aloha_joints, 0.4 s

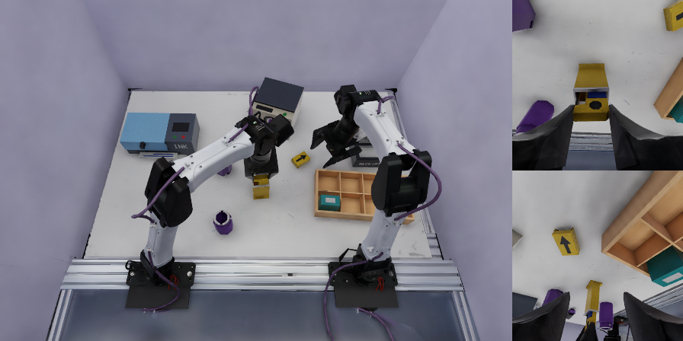R joints 8 109 96 -75 -8 71, 343 -192 133, 1 15 -99, -89 -46 -7, 73. L joints -48 116 107 -71 -13 -54, 275 2 130, 27 1 -96, 11 -99 2, 45. Camera -150 10 957, 47 1 -88, 0 -100 -1
[-0.842, 2.017, 1.873, -1.246, -0.229, -0.945, 0.53, 0.147, 1.898, 1.678, -1.314, -0.137, 1.237, 0.84]

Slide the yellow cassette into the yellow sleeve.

[-0.840, 2.029, 1.797, -1.169, -0.228, -0.936, 0.00, 0.147, 1.898, 1.678, -1.314, -0.137, 1.237, 0.84]
